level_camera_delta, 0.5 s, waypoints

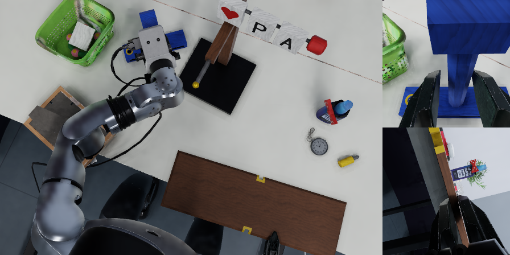R 182 829 -84, 19 0 98, -1 -100 0, 7. L -89 752 359, -26 38 89, 96 0 28, 30. Camera 833, 0 98 19, 100 0 0

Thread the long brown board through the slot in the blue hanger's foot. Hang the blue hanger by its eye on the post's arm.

R501499502500500500493 L501497502500501500470
